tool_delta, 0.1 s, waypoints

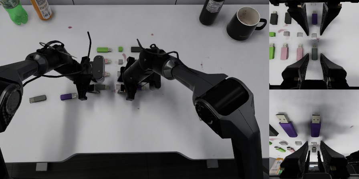R -27 836 344, -43 90 0, 0 0 -100, 36. L -113 836 344, 42 91 0, 0 0 -100, 35. Camera 852, 2 93 37, 100 -2 0

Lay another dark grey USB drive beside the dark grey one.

R496499489500500500506 L503500489500499499501
